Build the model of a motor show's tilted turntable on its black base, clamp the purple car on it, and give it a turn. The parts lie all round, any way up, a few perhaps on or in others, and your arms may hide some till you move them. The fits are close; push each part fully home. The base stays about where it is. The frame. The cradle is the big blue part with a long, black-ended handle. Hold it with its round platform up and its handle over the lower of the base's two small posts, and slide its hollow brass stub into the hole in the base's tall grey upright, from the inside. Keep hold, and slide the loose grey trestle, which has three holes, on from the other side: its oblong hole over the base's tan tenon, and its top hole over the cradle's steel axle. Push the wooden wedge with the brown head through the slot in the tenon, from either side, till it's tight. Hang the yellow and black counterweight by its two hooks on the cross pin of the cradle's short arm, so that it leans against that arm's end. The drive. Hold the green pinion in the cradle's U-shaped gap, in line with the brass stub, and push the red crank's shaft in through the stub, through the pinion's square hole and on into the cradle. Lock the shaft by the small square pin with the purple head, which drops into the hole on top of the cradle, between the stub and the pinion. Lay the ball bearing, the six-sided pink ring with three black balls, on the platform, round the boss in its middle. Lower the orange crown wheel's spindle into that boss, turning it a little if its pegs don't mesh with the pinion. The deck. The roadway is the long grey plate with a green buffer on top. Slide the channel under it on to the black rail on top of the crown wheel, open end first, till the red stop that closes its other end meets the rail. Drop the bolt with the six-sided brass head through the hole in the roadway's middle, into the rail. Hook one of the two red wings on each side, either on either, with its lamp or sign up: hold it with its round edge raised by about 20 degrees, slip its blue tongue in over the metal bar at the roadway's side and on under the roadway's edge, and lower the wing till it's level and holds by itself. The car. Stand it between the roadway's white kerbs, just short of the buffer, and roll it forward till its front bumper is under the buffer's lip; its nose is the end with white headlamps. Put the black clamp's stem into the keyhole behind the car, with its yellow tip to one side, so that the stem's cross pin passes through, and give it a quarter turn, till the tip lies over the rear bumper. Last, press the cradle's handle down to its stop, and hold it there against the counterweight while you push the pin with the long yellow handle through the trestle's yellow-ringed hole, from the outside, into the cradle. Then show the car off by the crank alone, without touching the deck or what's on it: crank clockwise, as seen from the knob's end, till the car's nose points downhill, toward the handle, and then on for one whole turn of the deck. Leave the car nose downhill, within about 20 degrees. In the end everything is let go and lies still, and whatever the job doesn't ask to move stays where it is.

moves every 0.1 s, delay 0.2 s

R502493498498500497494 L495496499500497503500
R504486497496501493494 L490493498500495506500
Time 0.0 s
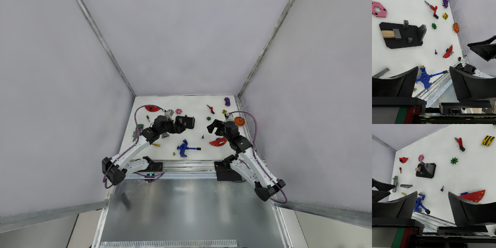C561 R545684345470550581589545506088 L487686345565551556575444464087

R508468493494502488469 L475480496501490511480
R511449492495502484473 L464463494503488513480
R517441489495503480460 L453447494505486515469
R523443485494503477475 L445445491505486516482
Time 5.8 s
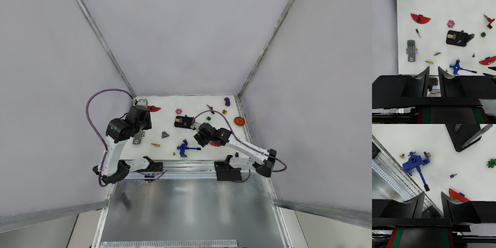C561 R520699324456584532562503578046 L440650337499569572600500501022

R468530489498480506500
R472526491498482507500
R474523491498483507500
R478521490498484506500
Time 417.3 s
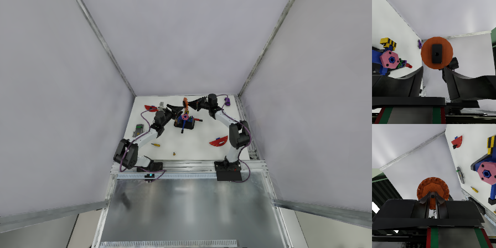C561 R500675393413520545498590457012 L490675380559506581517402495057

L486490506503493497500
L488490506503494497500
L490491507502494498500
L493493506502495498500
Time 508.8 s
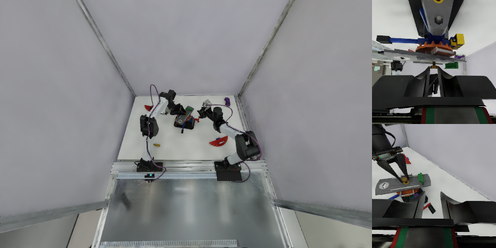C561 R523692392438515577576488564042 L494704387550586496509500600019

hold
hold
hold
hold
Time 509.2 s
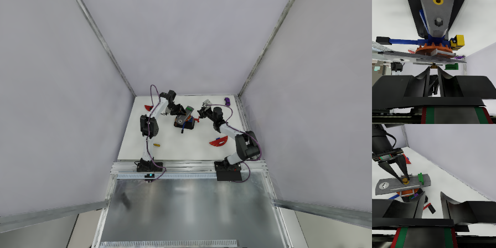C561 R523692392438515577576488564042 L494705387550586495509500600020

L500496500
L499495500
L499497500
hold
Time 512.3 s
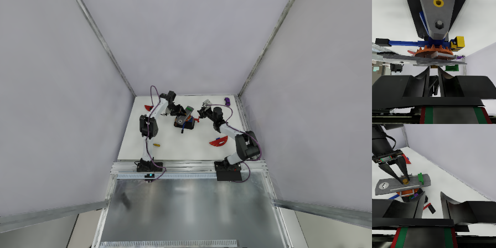C561 R523692392438515577576488564042 L494706387551586497508499600034

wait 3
L497495500
L494490500
L494490500
L495490500
L496491501
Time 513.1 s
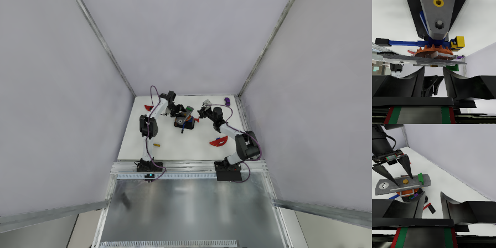C561 R523692392438515577576488564042 L494705387551586496508499600049

L498491501
L498491501
L498491501
L498493501
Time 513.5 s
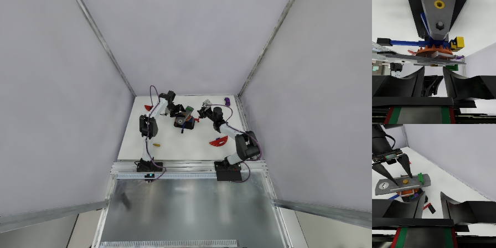C561 R523692392438515577576488564042 L493705387551586496508500600049

L498496500
hold
hold
hold
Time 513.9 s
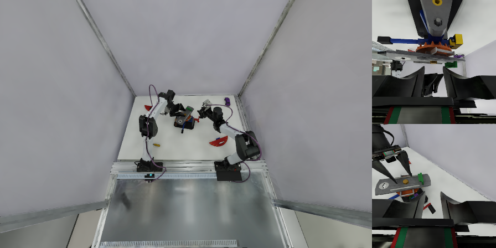C561 R523692392438515577576488564042 L493703387551586497508499600049

hold
hold
L497492501
L493485501
L488480504503499504500
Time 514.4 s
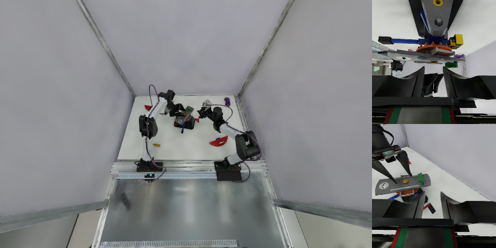C561 R523692392438515577576488564042 L493703387551586497509499600049

L483482505504499508500
L479491506505499514500
L475502508505499518500
L471513510504499522500
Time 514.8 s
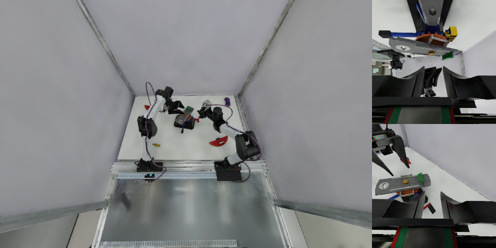C561 R523692392438515577576488564042 L490694389550586502508493599049

L468522512504498524500
L464527514504498526500
L462528515504498527500
L459525518506498529500
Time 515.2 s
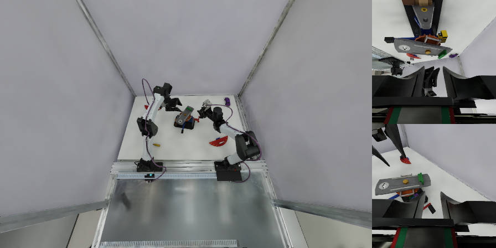C561 R523692392438515577576488564042 L484690391538592510509486599049

L457525520507498530500
L453527520507497532500
L452527521507497533500
L450527523507497533500
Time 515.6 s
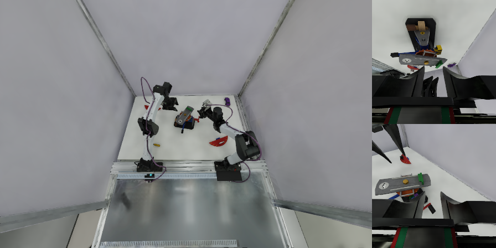C561 R523692392438515577576488564042 L476693395518597517511480597049

L450527525507497534500
L449527526507497534505
L448527528507496534505
L447527529507496535500
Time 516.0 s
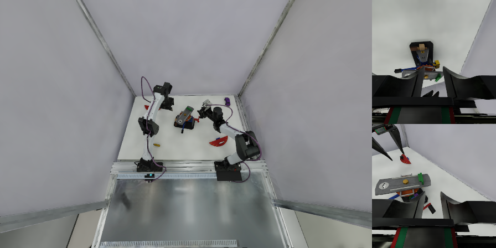C561 R523692392438515577576488564042 L465697399493597524515477596050

L445530529506496535500
L444535528504495536500
L443537528503495536500
L455530523503496529500
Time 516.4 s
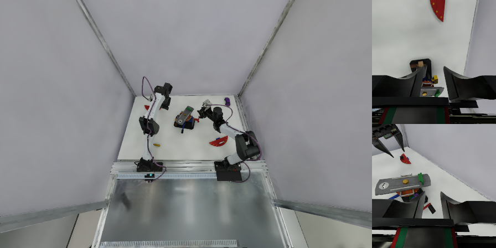C561 R523692392438515577576488564042 L453700405469590530519475595054

L456529521502496528500
L455527521503496528500
L459524520503496526500
L456530519501496527500
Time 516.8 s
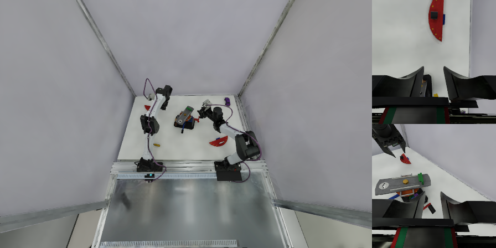C561 R523692392438515577576488564042 L442707411450581531522477595054

L454532520501495527500
L454533519501495527500
L452535518500495526500
L454534517500496524500
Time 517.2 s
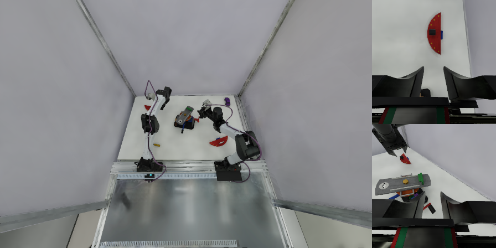C561 R523692392438515577576488564042 L433712416437571531523479595054

L458531515500497522500
L463527513501497519500
L473520509501498516500
L478519507501498514500
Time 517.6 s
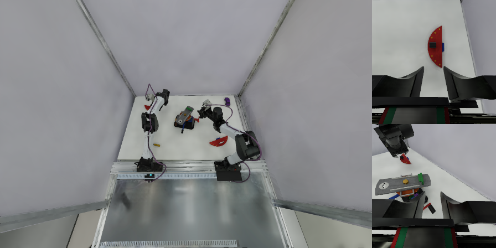C561 R523692392438515577576488564042 L422720420427562529523482596054

L481519505500498513500
L481521503499498512500
L481522502498497511500
L481522500498497511500
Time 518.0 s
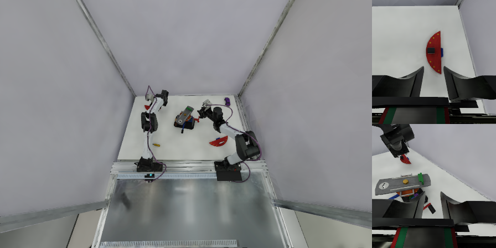C561 R523692392438515577576488564042 L418722423424558531524481595054

L482521499498497511500
L483519500499498511500
L483519499498498510500
L484517498498497510500
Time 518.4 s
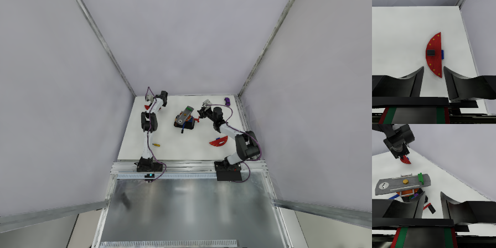C561 R523692392438515577576488564042 L416725424423556530524482595054

L486513498499497510500
L488513497499497509500
L490512497499498509500
L489512496498498509500
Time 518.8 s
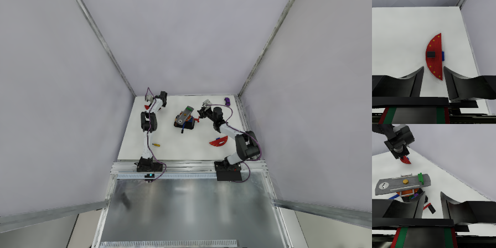C561 R523692392438515577576488564042 L415727424423556530524482595054

L490512495498497509500
L490509496498497508500
L492506497499498507500
L495502498500498505500
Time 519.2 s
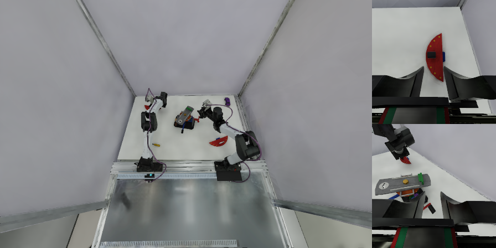C561 R523692392438515577576488564042 L414729424421554529524483596054

L497497499501499503500
L499495501
L500497501
L501497501
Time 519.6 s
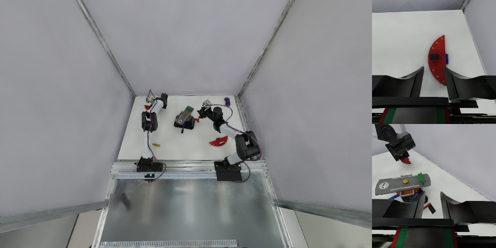C561 R523692392438515577576488564042 L412730423418550527524486596054

L501498501
L501498501
L501498501
L501498501
L501498501
L501498501
L501498501
L501498501
L501498501
L494502502
L488506504
L488506504
L486509503
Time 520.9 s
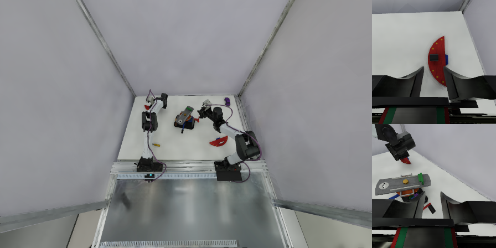C561 R523692392438515577576488564042 L411730424417549528523485596054

L487511502
L493510501
L494511501
L494511501
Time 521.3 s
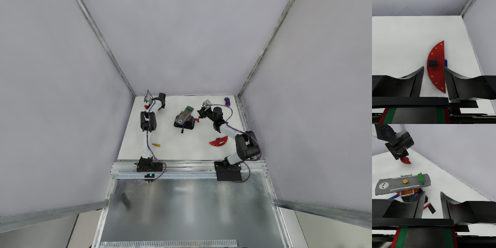C561 R523692392438515577576488564042 L407731425417548527522483596054

L496512500498501498500
L495513500497501498500
L494513500497501498500
L495514501497501499500
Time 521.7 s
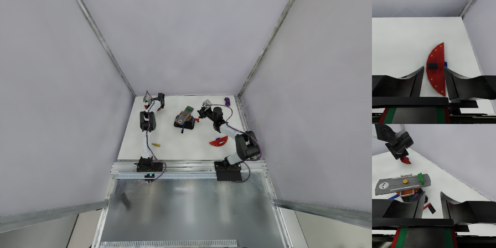C561 R523692392438515577576488564042 L405731426417548528522483596054

L496514501497501499500
L496515501497502499500
L497515501497502499500
L497515502498502498500
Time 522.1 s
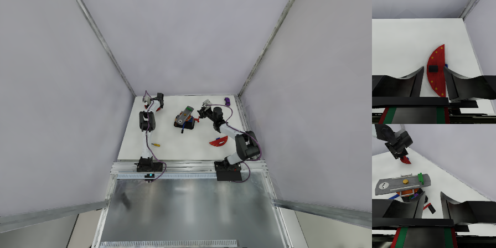C561 R523692392438515577576488564042 L403731426417548527522483596054

L498516500497501498500
L499516499497501498500
L500516498496502499487
L501516498496502499487
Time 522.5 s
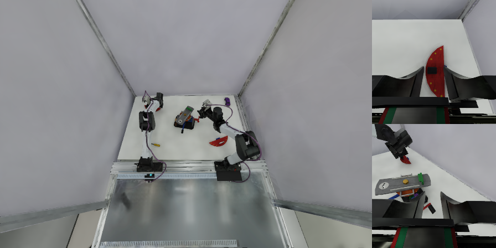C561 R523692392438515577576488564042 L402731427417548528522482596054

L501515498496502499491
L501516497496501498500
L501515497496501498500
L500513497497501499500
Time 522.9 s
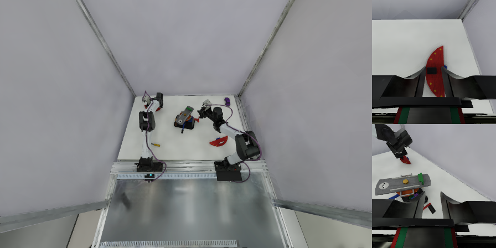C561 R523692392438515577576488564042 L402732427417548528522482596041

L500508497
L500502499500500500460
L500496502501500500460
L500495502502500500471
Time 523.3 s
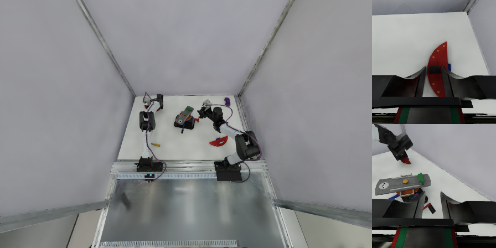C561 R523692392438515577576488564042 L402736426418550527523486596035

L500495502501500500475
L500495502502500500475
L500495502501500500475
L500495501
L500495501
L499495501
L500495501
L500495501
L500495501
L500496501
L500496501
L500496501
L500496501
L500496501
L500496501
L500496501
L500488500
L500481500
L502473499498504499490
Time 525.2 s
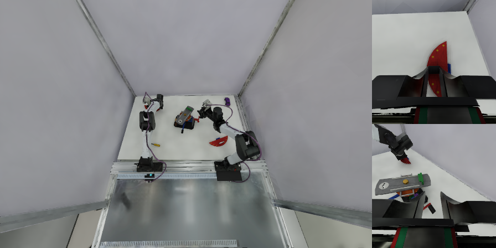C561 R523692392438515577576488564042 L402736426418550527523486596025

L504466498497508498490
L512463496494514496490
L519464493493519496490
L526471490491523496490
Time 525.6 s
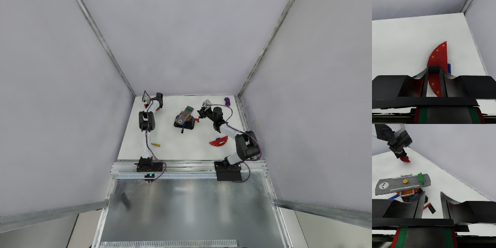C561 R523692392438515577576488564042 L403731427419552529527488596025

L533480490490526496490
L538485492490528497490
L544487493491529497490
L547486492492530498490
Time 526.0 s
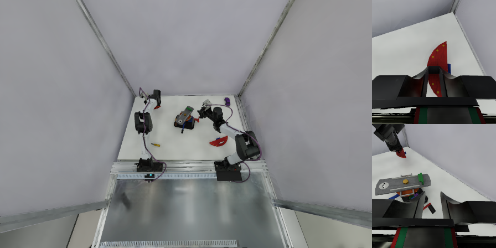C561 R523692392438515577576488564042 L407719423427557539543493590025

L547483492494530498490
L546482492495530499490
L545482492496530500490
L546483492497530501490
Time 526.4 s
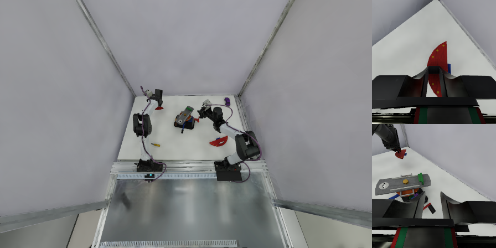C561 R523692392438515577576488564042 L418714420440562551565500576025

L547485491497530501490
L547486491498530502490
L546486492499530502490
L546486492500530503490
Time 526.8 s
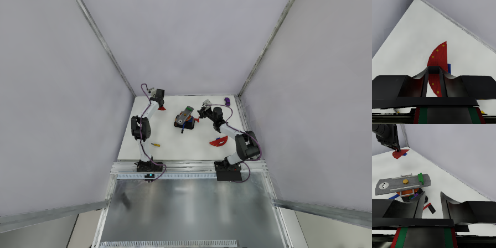C561 R523692392438515577576488564042 L429707416455564562582504556025

L546486492501530503490
L546487492502530503490
L546487491503530504490
L545487492504530504490
